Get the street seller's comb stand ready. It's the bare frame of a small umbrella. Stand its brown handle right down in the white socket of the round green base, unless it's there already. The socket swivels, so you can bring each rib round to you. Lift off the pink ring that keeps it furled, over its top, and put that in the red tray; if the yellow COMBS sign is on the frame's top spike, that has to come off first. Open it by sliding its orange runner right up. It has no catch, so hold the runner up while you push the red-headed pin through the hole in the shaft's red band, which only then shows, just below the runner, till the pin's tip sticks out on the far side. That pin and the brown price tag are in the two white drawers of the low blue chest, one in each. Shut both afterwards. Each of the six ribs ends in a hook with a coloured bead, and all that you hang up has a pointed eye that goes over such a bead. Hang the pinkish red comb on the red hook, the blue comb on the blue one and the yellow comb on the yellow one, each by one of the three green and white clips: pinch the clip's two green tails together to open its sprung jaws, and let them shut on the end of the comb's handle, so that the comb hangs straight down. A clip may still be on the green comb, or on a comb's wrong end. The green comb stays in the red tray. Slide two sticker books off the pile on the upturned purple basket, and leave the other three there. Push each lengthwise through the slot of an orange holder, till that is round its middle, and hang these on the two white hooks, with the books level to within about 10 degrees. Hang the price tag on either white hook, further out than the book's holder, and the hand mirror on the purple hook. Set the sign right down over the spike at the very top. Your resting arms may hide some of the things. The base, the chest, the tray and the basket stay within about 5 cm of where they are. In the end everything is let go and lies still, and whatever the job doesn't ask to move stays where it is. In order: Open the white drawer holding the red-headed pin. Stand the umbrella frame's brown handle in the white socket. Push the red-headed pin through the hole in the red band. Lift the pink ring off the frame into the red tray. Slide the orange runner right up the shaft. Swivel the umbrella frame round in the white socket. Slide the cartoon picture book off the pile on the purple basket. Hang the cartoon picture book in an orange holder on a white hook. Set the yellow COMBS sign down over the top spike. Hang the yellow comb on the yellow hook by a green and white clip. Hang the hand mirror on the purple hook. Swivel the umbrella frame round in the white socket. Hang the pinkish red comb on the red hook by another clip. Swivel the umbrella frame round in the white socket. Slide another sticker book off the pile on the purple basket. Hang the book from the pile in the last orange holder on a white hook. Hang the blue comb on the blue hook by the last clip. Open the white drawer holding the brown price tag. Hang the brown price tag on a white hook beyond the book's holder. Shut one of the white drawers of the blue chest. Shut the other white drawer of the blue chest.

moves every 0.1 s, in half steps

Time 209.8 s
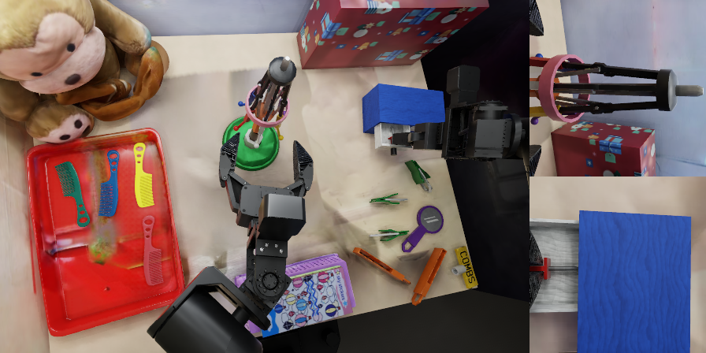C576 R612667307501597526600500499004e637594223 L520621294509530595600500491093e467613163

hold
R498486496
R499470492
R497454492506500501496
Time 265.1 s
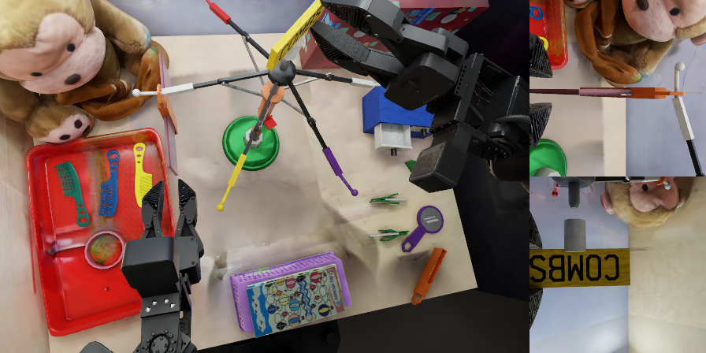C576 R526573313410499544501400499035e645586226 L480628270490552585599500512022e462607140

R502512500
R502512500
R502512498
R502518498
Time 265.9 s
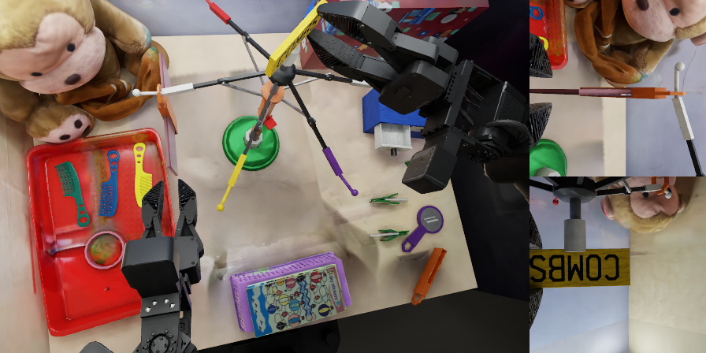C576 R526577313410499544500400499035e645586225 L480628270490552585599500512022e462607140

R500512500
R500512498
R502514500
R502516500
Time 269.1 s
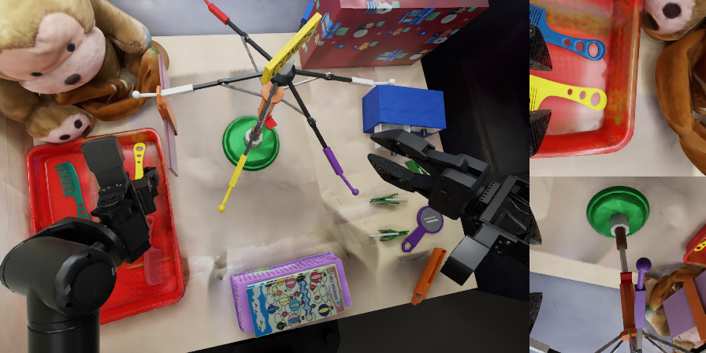C576 R566618285444561557468421553043e672563200 L455674283484584552596500529035e458610173

R558582430465520472500
R558586430465520472500
R558584436467522472500
R554580436467522474500
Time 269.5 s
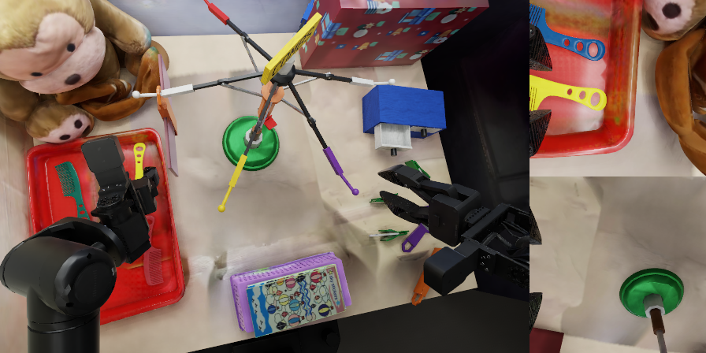C576 R581636272469583546464445576043e670568199 L455674283484584552596500529034e458610173

R554580436467522474500
R557582438467522472500
R559584440465524472500
R559584440467524472500
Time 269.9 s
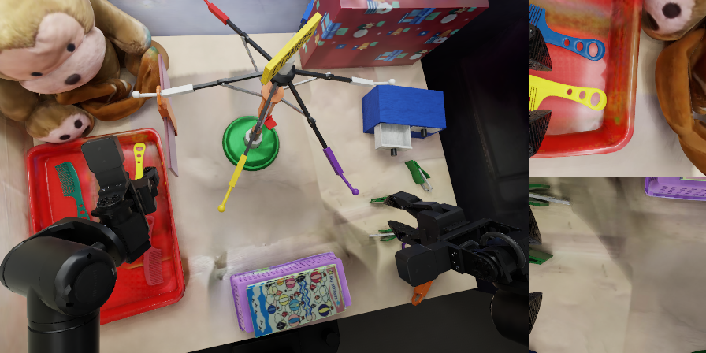C576 R594653259494596527471473592043e665579200 L455674283484584552596500529034e458610173

R559584442467522472500
R561586441465522472500
R551566458474518477500
R538548468482514482500
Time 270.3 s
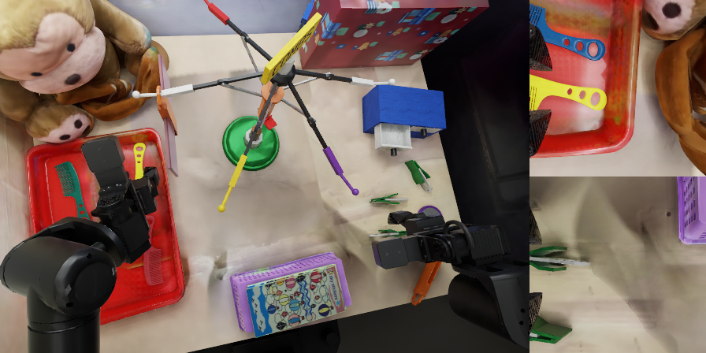C576 R605667248514599505482498598043e659586202 L455674283484584552596500529034e458610173

R518524486491506491500
R504508498
R500500504
hold
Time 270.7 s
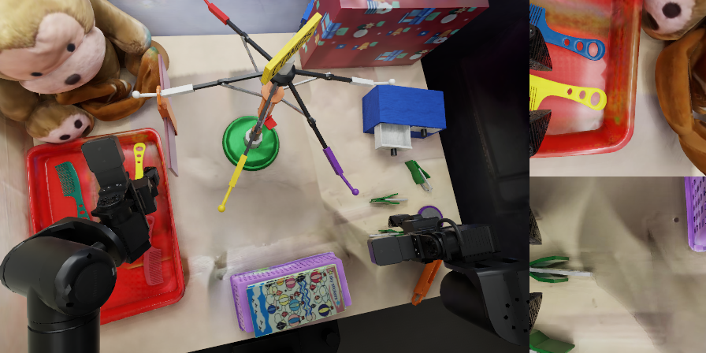C576 R607670247517599502483501599043e657588203 L455674283484584552596500529035e458610173

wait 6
R504518500500506500500 L497516510500506500500
R506538501500512500500 L496532520500510500500
R507546495498514500500 L490538519500512502500
R505544493498512500500 L492536519500512502500
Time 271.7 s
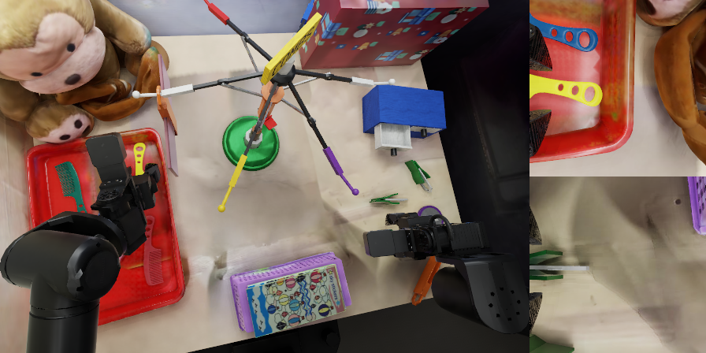C576 R608676248517599502490500600043e656590202 L455680287488584554598499522035e456608175

R505534494500508500500 L490530513498506502500
R505526494 L495522511
R503514494498500500460 L497512506
R501506494498500500460 L500504502
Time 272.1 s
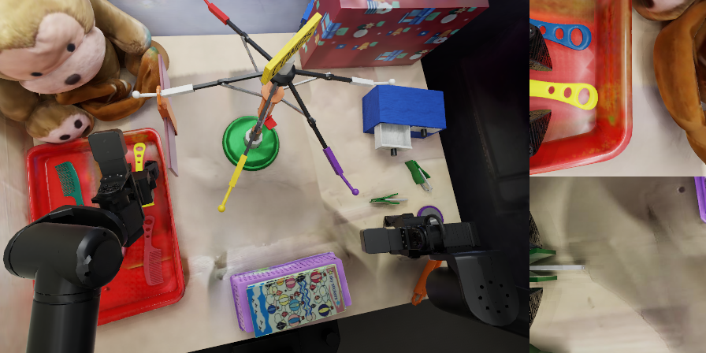C576 R609680248517598501493500600026e655592201 L454683289489584553598500520035e455607178

R496502496498500500466 L500504498
R496502496500500500482 L500504496
R498502496500500500482 L500504496
R498502496500500500482 L500502496
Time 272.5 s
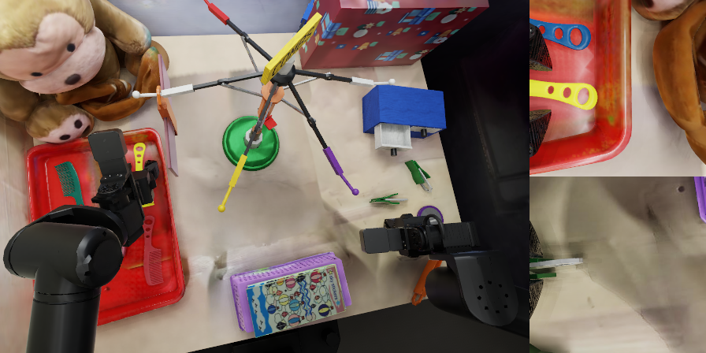C576 R609680248518598501493500600019e654592201 L454683289489584553598500520035e455607178

R498502496 L500502496500500500466
R498502496 L500502496500500500466
R498502496 L500504496500500500475
R498502496 L498504496498500500480
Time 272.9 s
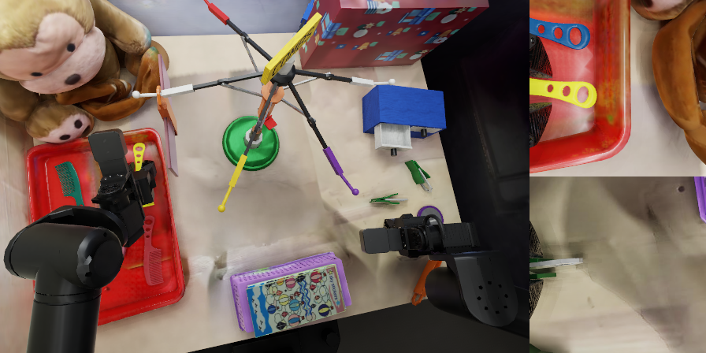C576 R609680248518598501493500600019e655592201 L454683289489584554598500520021e455607178

R498502496 L498504496498500500480
R498502496 L498504496498500500480
R498502496 L498504496
R498502496 L498504496
R498468496 L498504496
R498434496 L498504496
R499422508e523464531 L497480490500498500490
R499428508e519464530 L496458481500496500490
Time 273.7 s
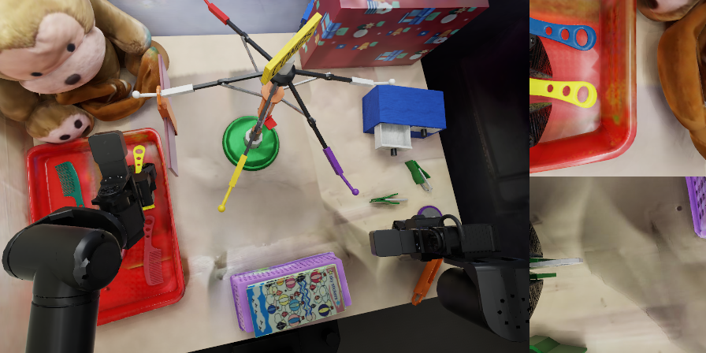C576 R609669246518598500493501600019e657588204 L454681287489585552598500521021e455608177

R499458506 L494434481502486500490
R497486508 L492422483504478500490
L500418480504476498490
R500498504 L499418478504474498490e559524493
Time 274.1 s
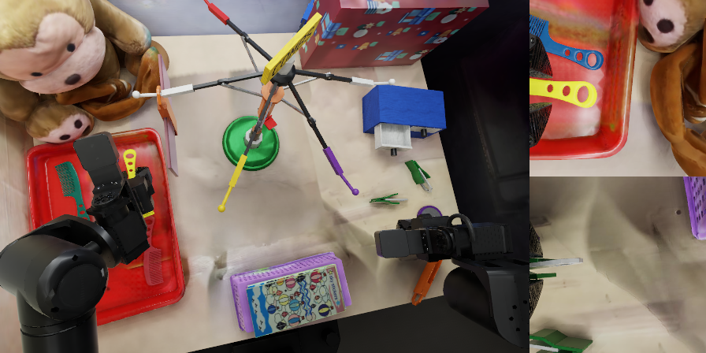C576 R609666247518598501493501600019e658586206 L454668281480585550594502534021e461611174

L498432486504478498490
L497448490504484498490
Re503490510 L496470496504490498490
Re503492510 L496484502e490498497
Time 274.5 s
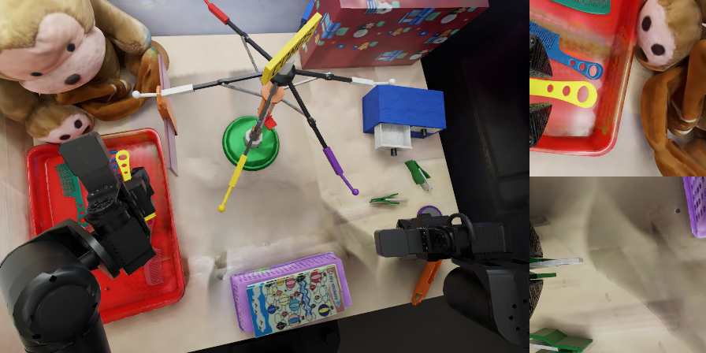C576 R609666247518598501493500600019e658585206 L454660279477584549590500543021e468613174

L496494502e484496496
L494496501
hold
L498496504
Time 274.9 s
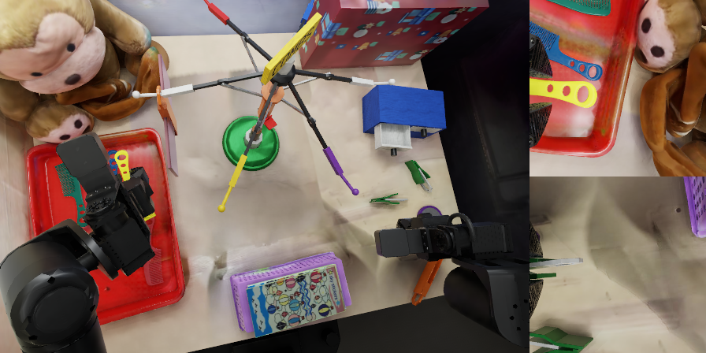C576 R609666247518598501493500600019e658585207 L453660279477584549590500543021e467613173

L498496504
L498496504
hold
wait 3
R477496503495510511490 L514486485505502489490
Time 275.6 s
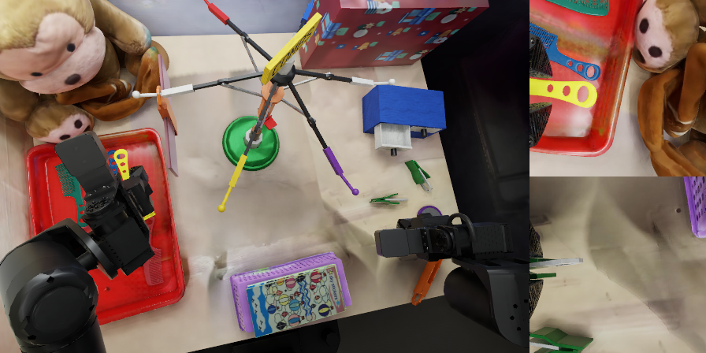C576 R608666247516599500494501600019e658586207 L454659279478584550590498543021e466613171

R453492509489520523490 L528474471511502477490
R417486521485532539490 L539456444520502464490
R393484524482542550490 L552442430528504453490e478486373
R384480527481548556490 L550438417528502451490e481474355
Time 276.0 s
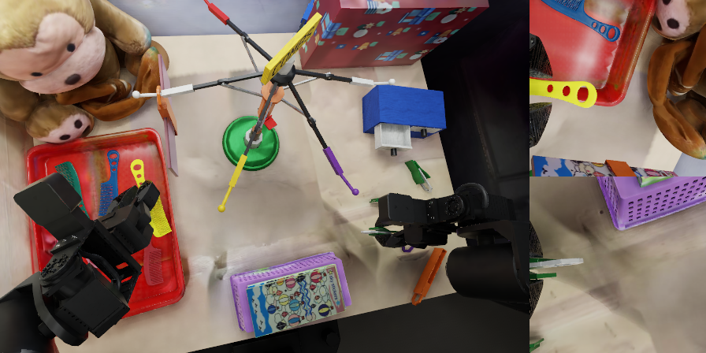C576 R590663250486598488515515598019e652592205 L465648270504577564586464537021e467612154

R387480523481550558490 L544444413525504455490
R388480515483552560490 L544450413531508461490
R388480509485552563490 L538454412536508470490
R389482503486552565490 L532466401540510488490e556408329
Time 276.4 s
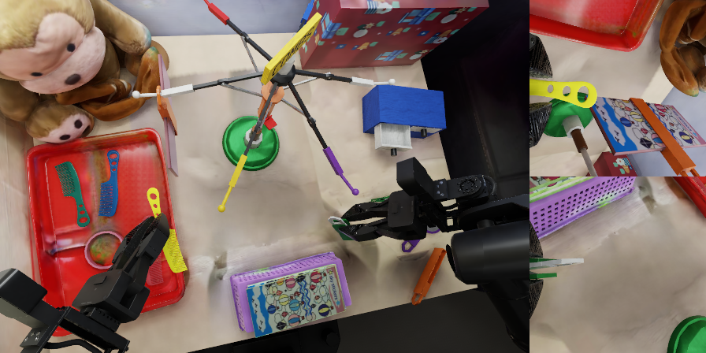C576 R565658253441580491536536586019e635607191 L475636254527554580575437517021e473603127

R391482501486552565490 L528474397544512501490e556376329
R394476494480552564490e373536393 L535494385550520522490e568360349
R396472490477550562490e376516405 L540506380552522536490e577372388
R405462485471544559490 L563528391535528546490e549398427
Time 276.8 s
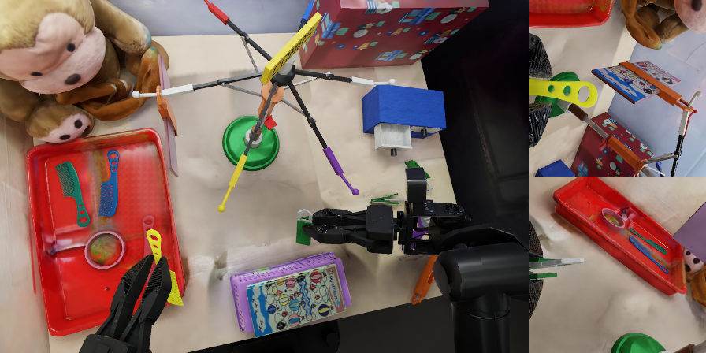C576 R542651253411546508539564566019e612614171 L478633237529529591587452487021e483582103

R406456479465538558490 L575542406518532554490e517424454
R412448476459532556490 L590552440494532556490
R415440468451528555490 L590556468477530562490
R429448470456522547490 L580534487478524550490e428472498
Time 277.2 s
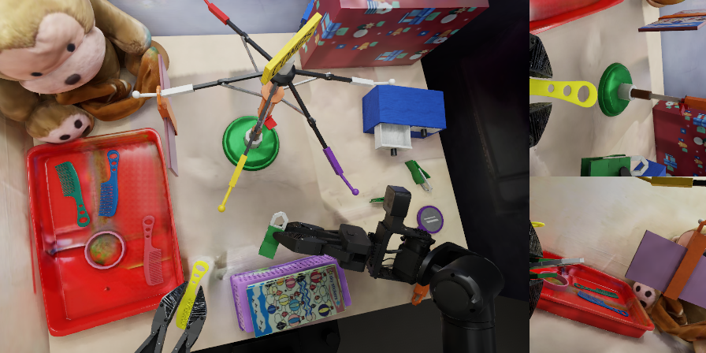C576 R525640249403515520522589540019e607613163 L492644226531548582595491469021e482572097

R442458475463518538490e510488467 L567518494484520534490e423488507
R472488481480508518490 L545510491490514517490
R493504489494502503490 L522496499
R502504498 L504498500
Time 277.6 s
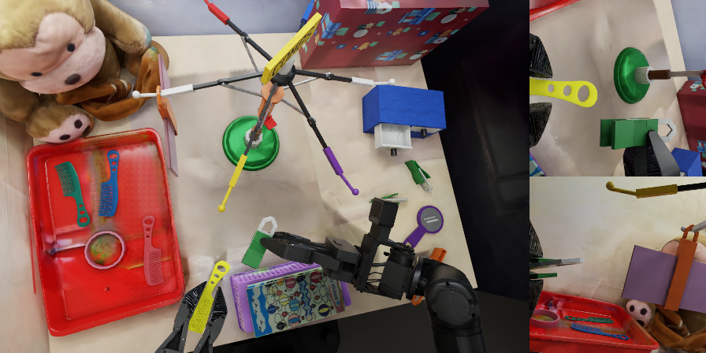C576 R519636246403506524512595527019e608612159 L499646225531556577593500463021e474571098

hold
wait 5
R485500506502498502490
R473500511
R452500517
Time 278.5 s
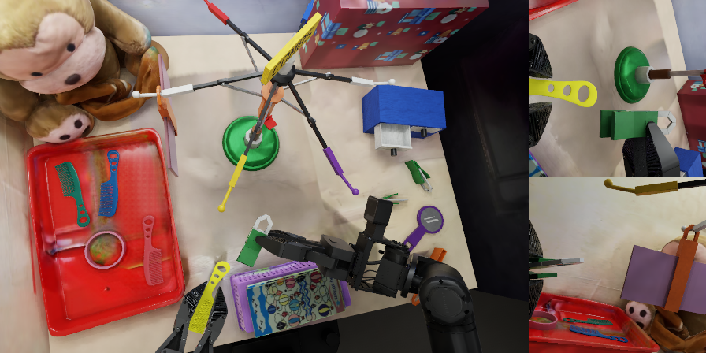C576 R516636248403505524512595528019e607612160 L499646225531556577593500463021e474571098

R439500521502498502490e501512540
R452504496e518506522
R471516469
R483520460
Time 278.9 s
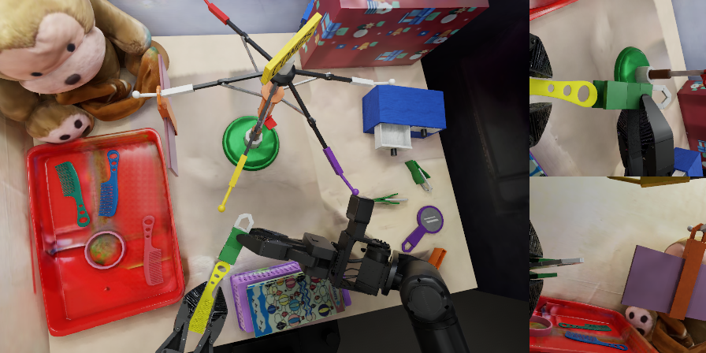C576 R508637247403503524510595529019e609613163 L499646225531556577593500463021e474571098

R484516462
R491506477500498500522e536496500
R494496485500498500522e545498511
R497500490500496500518
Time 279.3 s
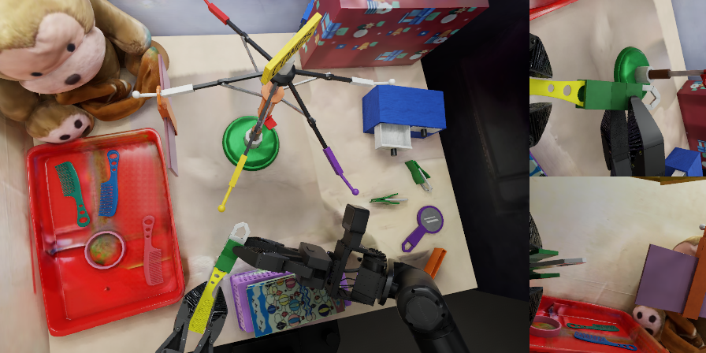C576 R507638243403503524510595528035e613612162 L499646225531556577593500463021e474571098

R496498496500498500507
hold
hold
hold
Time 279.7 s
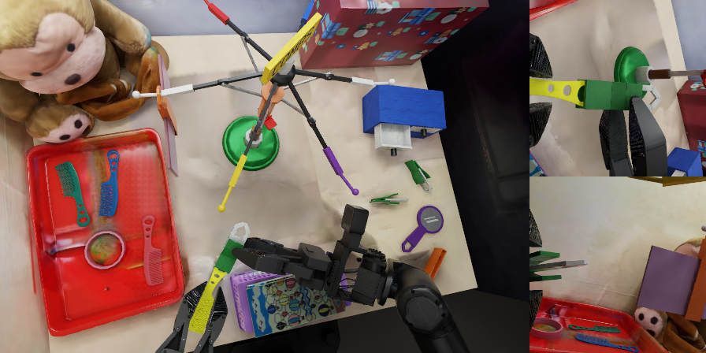C576 R507638243403503523510595528039e614612162 L499646225531556577593500463021e474571098

hold
R523500495
R548500489
R584510488511490493505 L497494508515500494490
R608518488519480488505e614476541 L494490517528498487490e487506505
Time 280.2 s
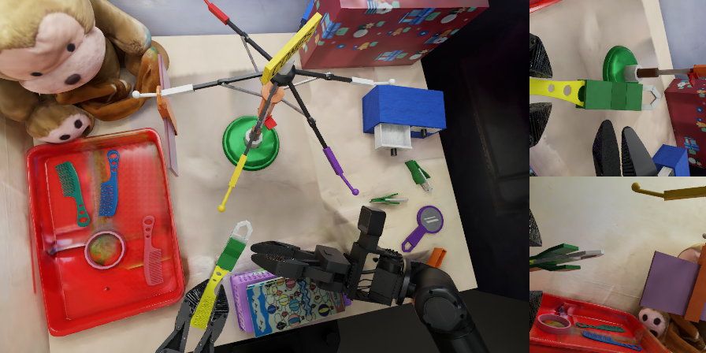C576 R518638240402504518510594533041e623610164 L499644227533549581593499463021e474572099

R620528504531468479500e624472575 L481494524545496479490e490536519
R618532510537460476500 L480486532562498473490
R617532518541458477500 L478490534566496471490
R617536516541458477500 L477490540568496470490
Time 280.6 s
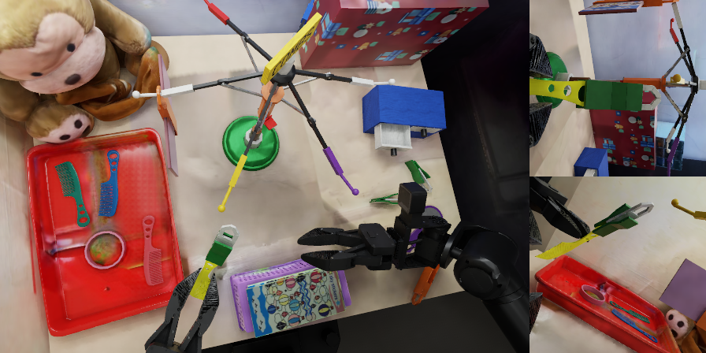C576 R542644241402517493509580559043e645602179 L496638233537503593593498463021e475586108

R615536511539458474500 L483492546562496471490e512632624
R615536511539458474500 L488492551558496472490e511620648
R615536511539456476500 L506492551534500484490
R617538512539456476500e534460538 L520498553513502495490
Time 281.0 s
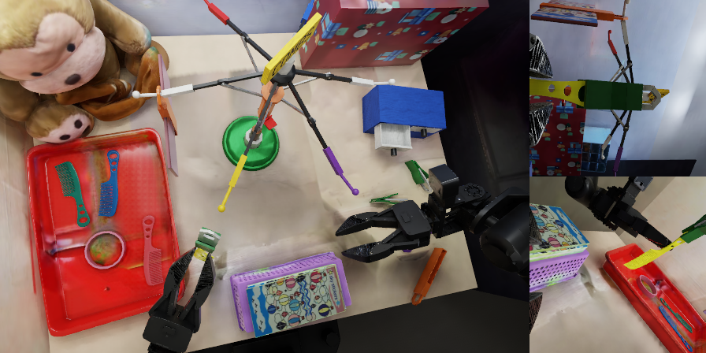C576 R566651243412538471498558581043e657592192 L494636242533468589593495464021e477606130

R617536512539458476500e527464527 L511494527
R617534512539460476500 L503498510
R619536512539458476500 Le477498505
R619536512537458476500 Le473498507
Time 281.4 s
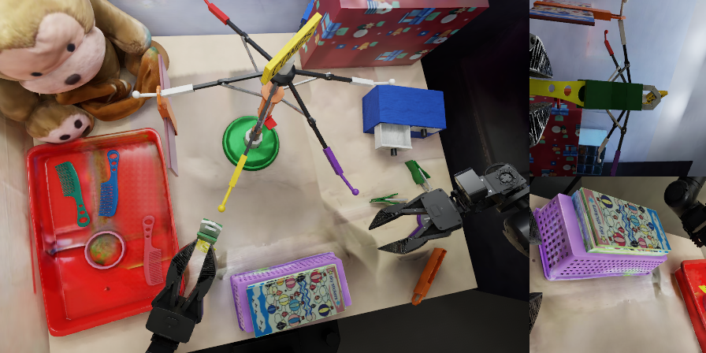C576 R589658245431561461479534592043e662584196 L495635245533466588593496464021e477608132

R619534512537460476500 L504500498
R621534512539460476500 L504500498
R622534510537458476500
R622536508537458476500
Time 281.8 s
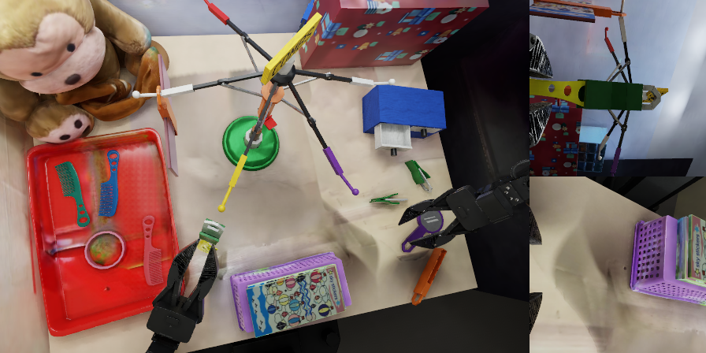C576 R613664248454581464454513588043e667576198 L495635245533466588593496463021e475608133

R622534510537460476500 Le479498506
R624534508537460474500 Le479498506
R600526506529468479500 L504500500
R574520501520476486500e511478491
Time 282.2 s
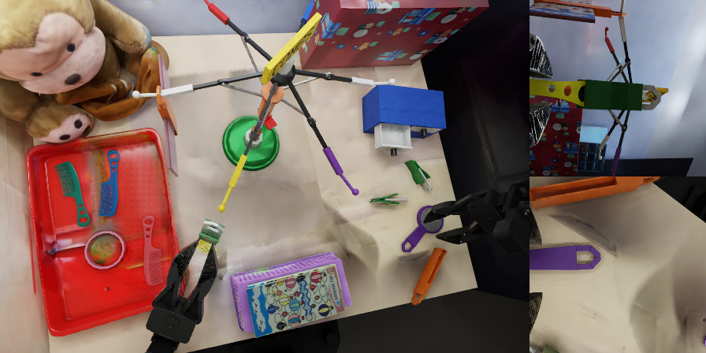C576 R634670251475594477434501575043e671569198 L495635245534466588593496463021e473607133

R538512498511488493500e505492493
R514504498
hold
hold
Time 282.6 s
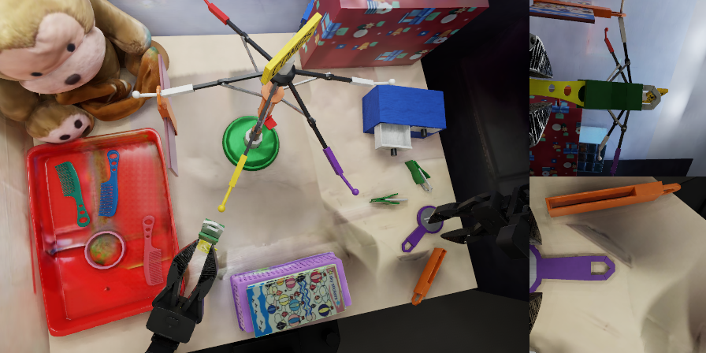C576 R637671251477595479431500573043e671568197 L495635245533466588593496463021e473608134

hold
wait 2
R496520496 L505502511500502498490
R491540491 L510504521
R483550488 L513504530
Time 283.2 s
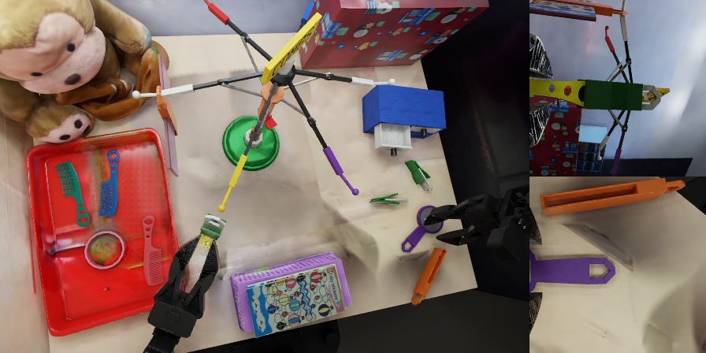C576 R637676249478595479431501573043e670571196 L496636247534466588593495462021e473609136

R483546490498502502500 L514502532500502498490
R487534494 L512502532
R491526495 L512504532
R496514500502500500460 L513510528
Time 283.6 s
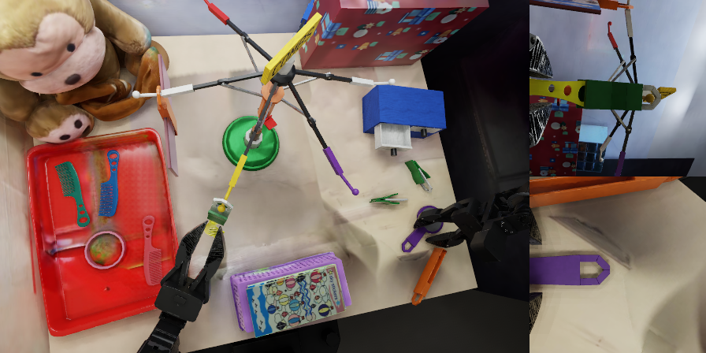C576 R635682248478595478432501573039e667576196 L499636254534466587592495462021e474611140

R496506500500500500460 L513516528e500512536
R498500500500500500466 L508512515500500500516e495508528
R498500500500500500476 L506506505500502502516
R498502500500500500476 L500502500500500500514
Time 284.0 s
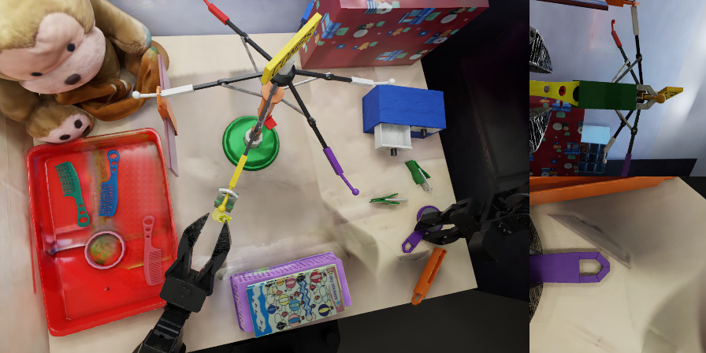C576 R634683248478595479432501573025e667576196 L500638256535465587592495462032e474612144

R500502500500500500476 L500502500500500500506
hold
hold
hold
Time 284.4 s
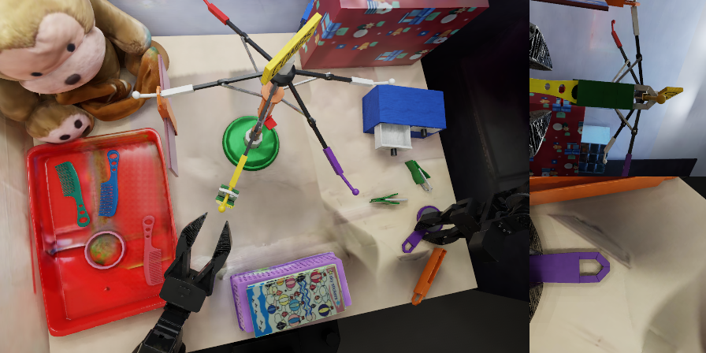C576 R634683248478595479432501573025e667576196 L500638256535465587592495462036e474612144

hold
hold
hold
R500472500
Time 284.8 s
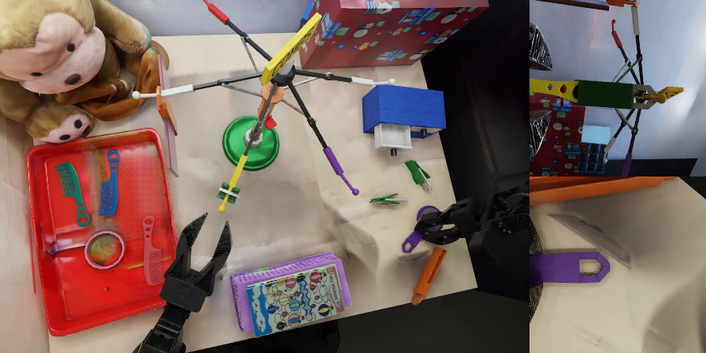C576 R634682248478595478432501573025e668575196 L500638256535465587592495462036e474612144

R500446500
R502430502
R502430498
R500458496
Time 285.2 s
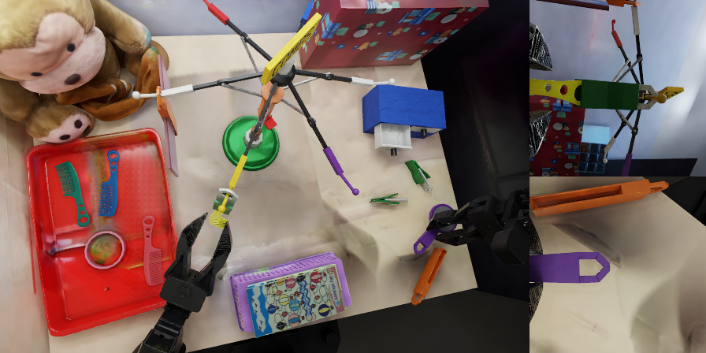C576 R635670248478595479432500573025e672566196 L500638256535465587592495462036e474612144

R500486498 Le490498503
R498500496 Le490498503
hold
hold
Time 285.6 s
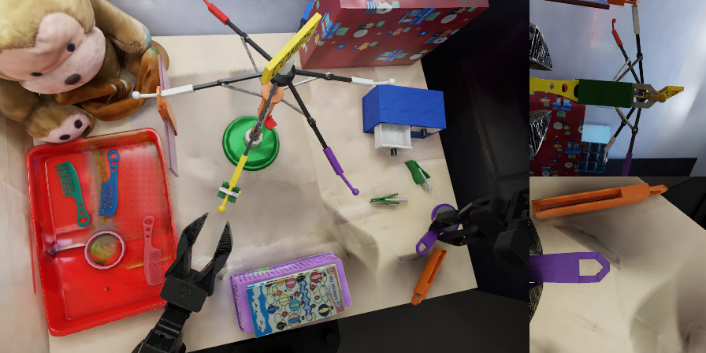C576 R635669248478595479432501573025e673564196 L500638256535466587592495461036e473612145

hold
hold
hold
hold
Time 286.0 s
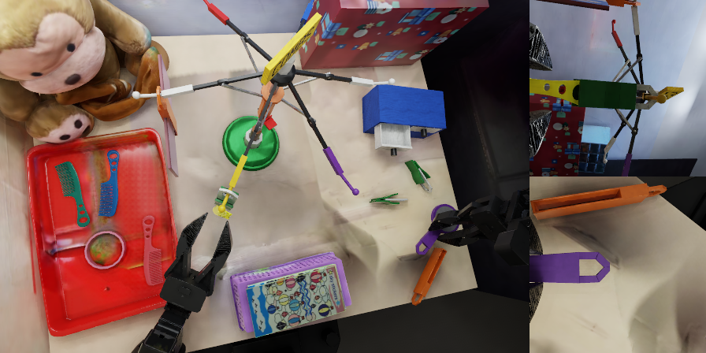C576 R635669248478595479432501573025e673563195 L500638256535465587592495462036e473612144

R478486501500510514490 L490500479
R458474501503522527490 L483500460
R437456501503536543490 L480504447
R418444495502544555490 L482502446
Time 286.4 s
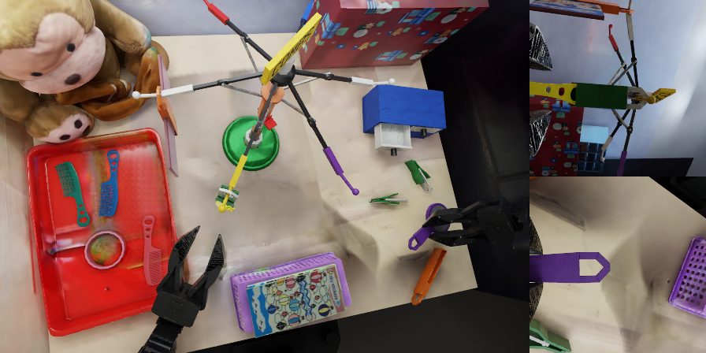C576 R622661250451586488450483585025e675559192 L496638249534465587592495462036e471610141

R414442492501548559490 L490502467
R412444492503550561490 L500502486
R408440497505550561490
R405436501505550561490
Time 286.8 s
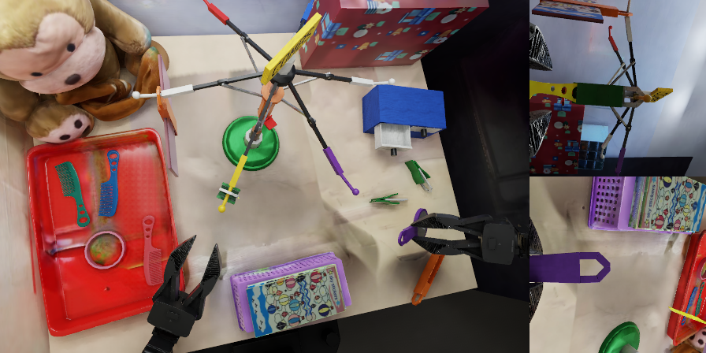C576 R604649250419557515494467594025e672567175 L495638246534466587592495462036e470609139

R403434501505550563490
R404438497503550565490e436576396
R402438497503548565490e417582398
R401432503505550565490
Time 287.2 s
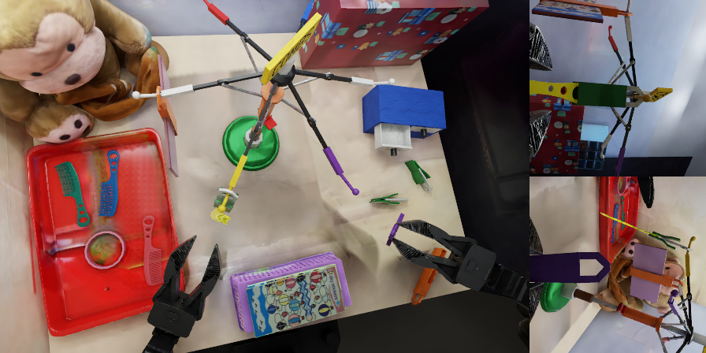C576 R585636250413517547542472587025e658581155 L496638246534465587592495462036e470609139

R401430507507550563490 Le511500495
R401432503507548563490 Le511500495
R402436513505542557490 L496500504
R405446523504538551490 L498500502
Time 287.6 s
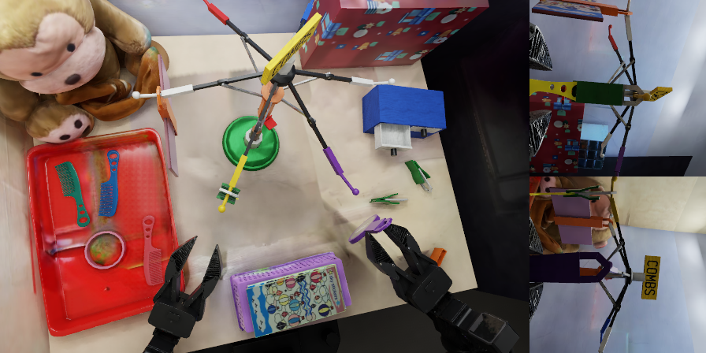C576 R566623252434482573575494566025e635594141 L496638246534465587592495462036e471609138

R430462534503522530490
R449482540501506512490e483528528
R480490530e517514530
R487492509
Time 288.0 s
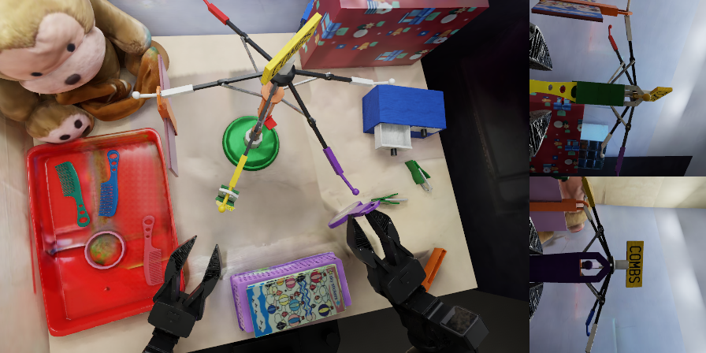C576 R558619258441476577579500561025e627600143 L496638246535465587592495462036e471609138

R494498499
hold
hold
hold
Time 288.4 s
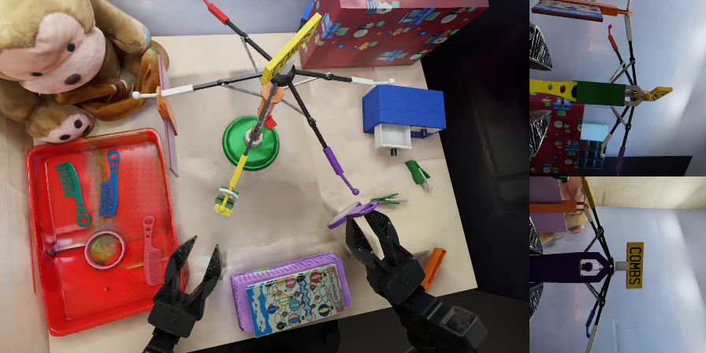C576 R558619258441476577579500561025e627600143 L496638246535465587592495462036e471609138

hold
hold
hold
hold
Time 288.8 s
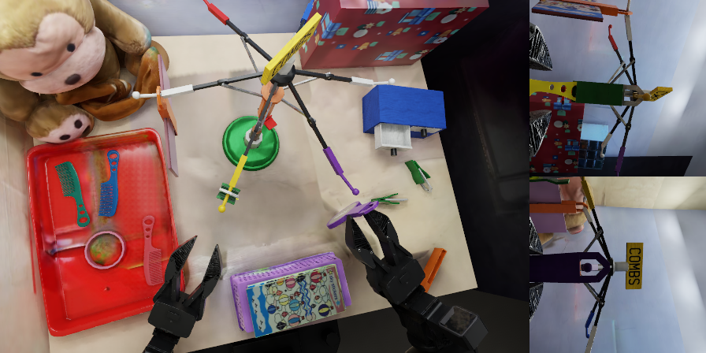C576 R558619258441476577579500561025e627600144 L496638246535465587592495462036e471609138

hold
hold
hold
hold
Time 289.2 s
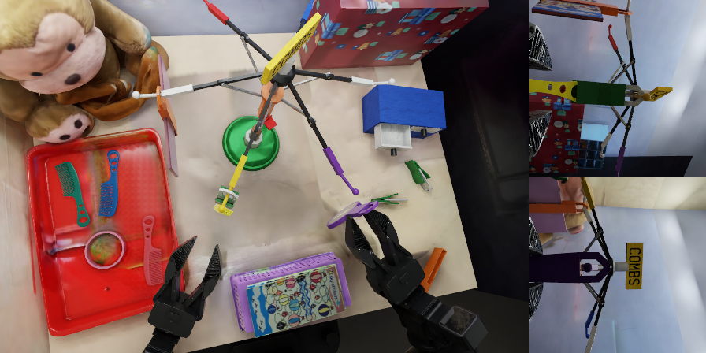C576 R558619258441476577579500561025e627600144 L496638246535465587592495462036e471609138

hold
hold
hold
hold
